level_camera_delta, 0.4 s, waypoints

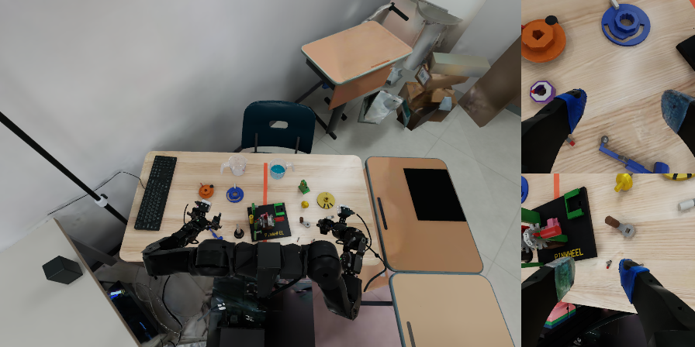R 279 1060 380, -31 76 57, 91 41 -4, 36. L -192 1159 465, 35 62 70, 91 -5 -40, 62. Camera 1268, 2 87 50, 100 -2 0

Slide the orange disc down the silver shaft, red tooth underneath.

R500500500500500500501 L476494553493449503501
